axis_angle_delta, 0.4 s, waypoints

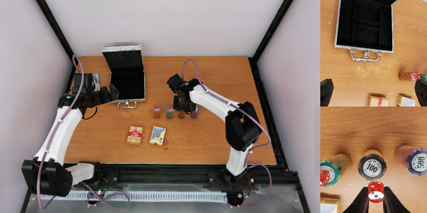R 321 -101 111, 24 -4 -97, -11 -99 1, 14. L 324 248 222, 62 -24 -75, 9 -92 37, 89. Camera -172 -6 965, 51 2 -86, 1 -100 -2

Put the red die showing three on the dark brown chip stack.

right position: 1.8 0.1 -0.7; rotation: 0.24 0.15 -0.96 3.1; gripper: 0.0
left position: 0.0 0.0 0.0; rotation: -0.27 -0.95 -0.14 0.1
